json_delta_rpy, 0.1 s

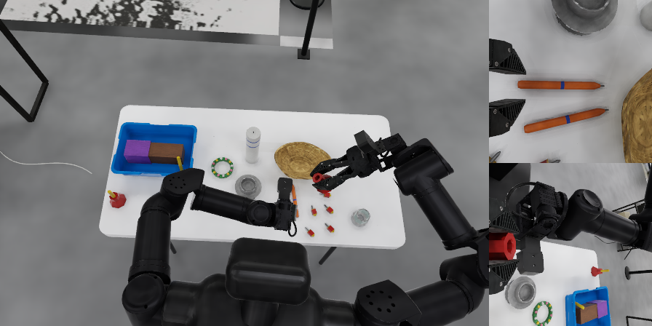R 408 -163 336, -22 76 -61, 97 17 -15, 33. L 378 -85 61, 26 -1 -96, -4 -100 0, 33. Camera -26 35 1298, 44 3 -90, 9 -100 1

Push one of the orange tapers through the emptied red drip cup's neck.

{"right": {"grip": 0.17}, "left": {"position": {"x": 2.5, "y": 0.1, "z": -5.4}, "grip": 0.32}}
